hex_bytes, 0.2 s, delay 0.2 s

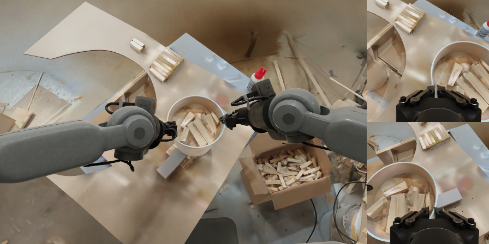R 119 724 373, -35 85 38, 87 15 47, 12. L -42 722 349, 20 85 48, 98 -14 -17, 7. Camera 961, 0 89 45, 100 0 0

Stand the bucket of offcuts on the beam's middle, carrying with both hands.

7DE7ED80E8177EF811FFF808801803800800800FFF
